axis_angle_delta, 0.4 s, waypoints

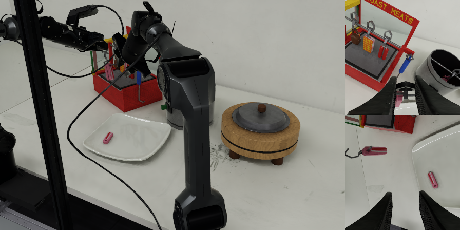R 309 90 259, 31 56 -77, -11 -78 -62, 31. L 380 231 278, 86 -18 -48, -2 -95 32, 21. Camera -546 -541 711, 76 42 -50, 49 -87 0

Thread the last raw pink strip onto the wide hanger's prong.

right position: -2.7 0.2 -5.0; rotation: -0.83 -0.32 0.46 21.3; gripper: 3.1
left position: 0.0 0.0 0.0; gripper: 0.0
